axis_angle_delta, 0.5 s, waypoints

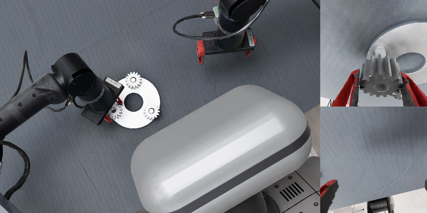R 298 -203 121, -19 8 -98, -41 -91 1, 97. L 335 81 57, -25 -12 -96, 45 -89 -1, 42. Camera 157 55 1033, 13 -8 -99, -52 -86 0

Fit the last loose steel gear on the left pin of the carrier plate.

right position: 0.0 0.0 0.0; rotation: -0.66 0.11 -0.74 0.1; gripper: 9.8
left position: 0.0 -0.1 -0.5; rotation: 0.08 -0.86 0.50 0.3; gripper: 0.0
